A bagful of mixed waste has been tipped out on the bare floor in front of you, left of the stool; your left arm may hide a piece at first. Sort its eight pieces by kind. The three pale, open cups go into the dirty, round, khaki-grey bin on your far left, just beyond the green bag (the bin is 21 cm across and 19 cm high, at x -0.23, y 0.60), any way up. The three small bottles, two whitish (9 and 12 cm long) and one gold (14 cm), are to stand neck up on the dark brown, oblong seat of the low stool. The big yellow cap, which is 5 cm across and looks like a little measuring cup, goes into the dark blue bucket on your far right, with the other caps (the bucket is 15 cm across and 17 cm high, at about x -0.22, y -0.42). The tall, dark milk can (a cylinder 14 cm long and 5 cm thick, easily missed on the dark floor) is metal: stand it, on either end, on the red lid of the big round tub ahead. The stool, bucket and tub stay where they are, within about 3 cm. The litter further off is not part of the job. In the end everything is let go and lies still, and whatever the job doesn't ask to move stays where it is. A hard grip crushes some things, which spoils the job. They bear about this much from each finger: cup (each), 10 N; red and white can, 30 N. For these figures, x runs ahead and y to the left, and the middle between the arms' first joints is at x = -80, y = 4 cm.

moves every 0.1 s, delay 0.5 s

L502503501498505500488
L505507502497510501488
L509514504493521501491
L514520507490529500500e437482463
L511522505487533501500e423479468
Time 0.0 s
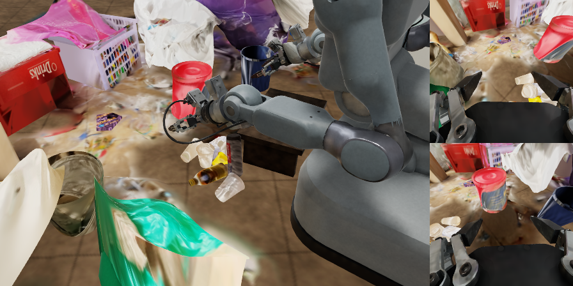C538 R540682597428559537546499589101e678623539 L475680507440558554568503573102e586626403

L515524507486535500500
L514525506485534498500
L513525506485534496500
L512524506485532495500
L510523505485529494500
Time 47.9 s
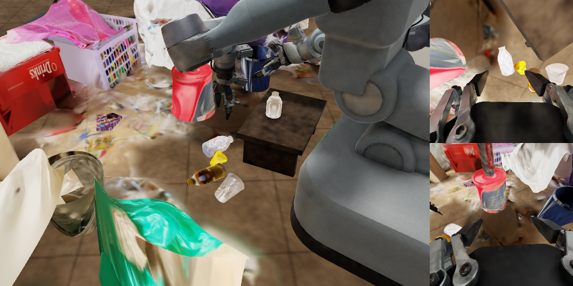C538 R540682597428559537546499589101e678623539 L509699545499600504545504411078e490596458

L499505499
hold
hold
hold
L499505500
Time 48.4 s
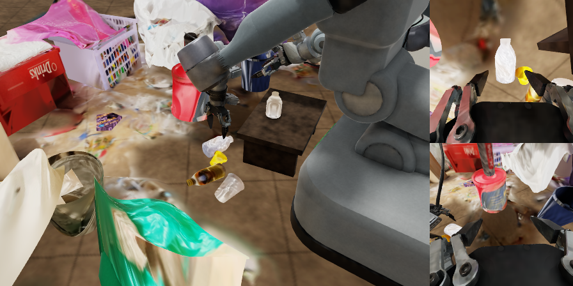C538 R540682597428559537546499589101e678623539 L505719543501600500561499421078e498608460

L500510500
L500520499500500501500
L500527499
L501529497
L499528497e516516504
L499520497e513513502
L501513497
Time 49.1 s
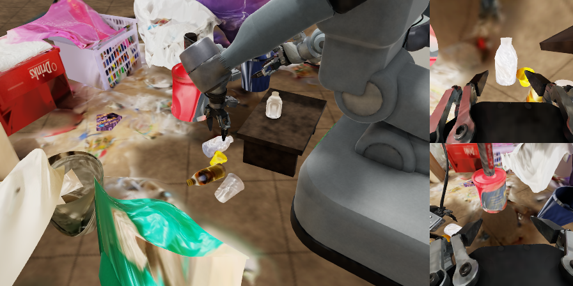C538 R540682597428559537546499589101e678623539 L505722544500600501561501421078e500610461

L499506499500499500460
L500503500500499500460
L500502500500500500460
L500501500500500500460
L500500499500500500460
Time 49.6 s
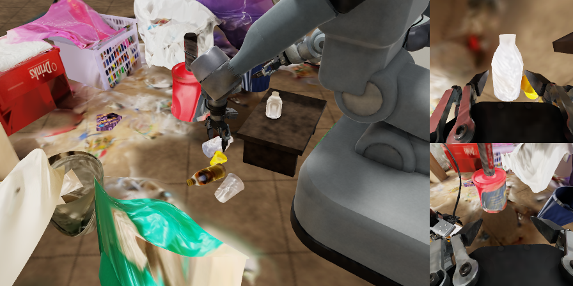C538 R540682597428559537546499589101e678623539 L505733543500600500561500421078e506615463

L500500499500500500460
hold
hold
hold
hold
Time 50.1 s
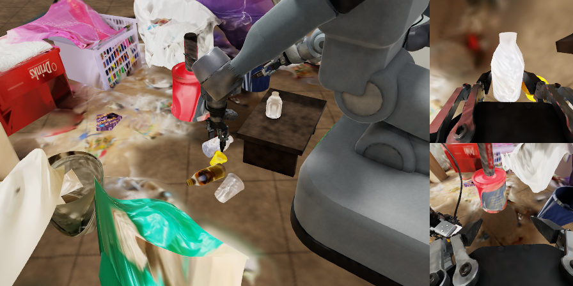C538 R540682597428559537546499589101e678623539 L505734544500600501561501421059e506615463

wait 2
L500493500
L500486500
L501470501501500499490
L503458502502500498490
L511446502507501491490
L520440502512502485490e487491455
L524437497516501480490e494494443
L533436497518501475490
L533437494519501474490
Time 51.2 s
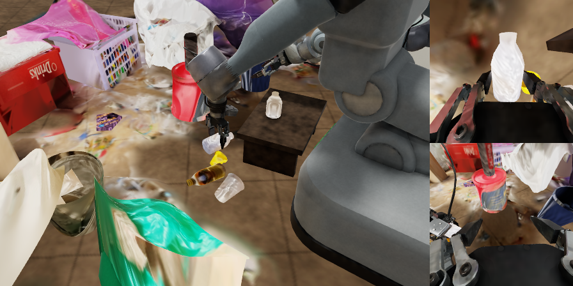C538 R540682597428559537546499589101e678623539 L505725542501600501562500422059e503613456

L532438494519501474490
L540453490519501475490
L546465488519501475490
L558483482518501473490
L562494481519500473490
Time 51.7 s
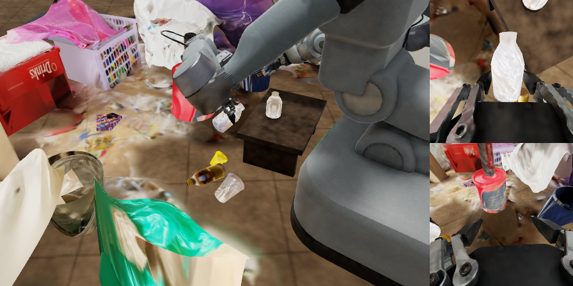C538 R540682597428559537546499589101e678623539 L517697541534591524561498421059e499609436

L566502478518500473490
L565503478517500473490
L559508484515500476490e541530500
L554514487512500480490e541532510
L536521496507499487490
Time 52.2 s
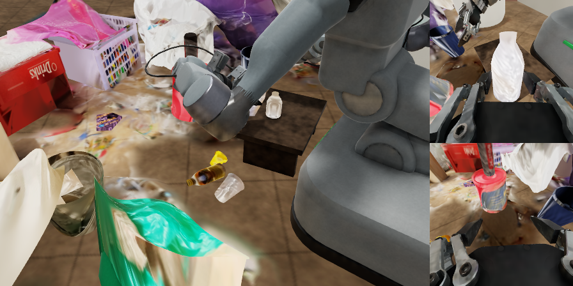C538 R540682597428559537546499589101e678623539 L545676535572547551558500418059e510612415

L521527500503499493490
L509521502
L505515500
L501507500
L501502500
